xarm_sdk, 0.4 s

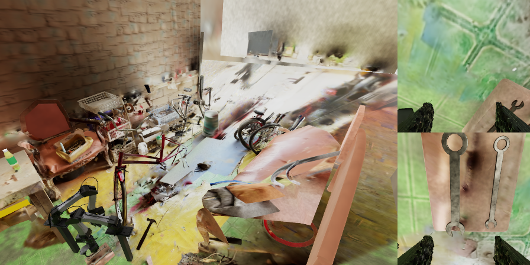R -44 -1 197, 0 0 -100, 55 83 0, 51. L 180 109 182, -1 0 -100, -8 -100 0, 52. Camera -818 -1054 2013, 84 11 -53, 13 -99 0
right.set_servo_cartesian([-44.4, -0.7, 197.2, 179.9, -0.2, 146.3])
right.set_gripper_position(465)
left.set_servo_cartesian([179.9, 108.6, 182.3, 179.9, 0.3, -4.9])
left.set_gripper_position(471)

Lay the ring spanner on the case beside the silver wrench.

right.set_servo_cartesian([-43.7, -2.1, 195.1, 180.2, 0.0, 146.2])
right.set_gripper_position(467)
left.set_servo_cartesian([179.8, 108.5, 182.1, 179.9, 0.3, -4.9])
